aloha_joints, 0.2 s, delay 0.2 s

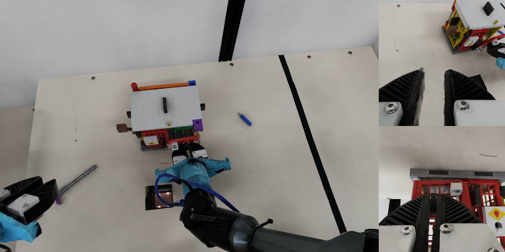R joints 56 101 -48 -81 40 -60, 340 -45 63, 77 2 -64, -5 100 -2, 7. L joints 26 52 -39 -50 62 58, 253 232 201, 65 -44 -62, -35 -90 26, 20. Camera 119 -21 686, 41 -5 -91, -13 -99 0
[0.448, 0.911, -0.683, -0.878, 1.084, 1.014, 0.21, 0.978, 1.769, -0.841, -1.414, 0.693, -1.054, 0.07]

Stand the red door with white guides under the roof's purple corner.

[0.448, 0.911, -0.683, -0.878, 1.084, 1.014, 0.22, 0.955, 1.767, -0.870, -1.339, 0.662, -1.140, 0.00]
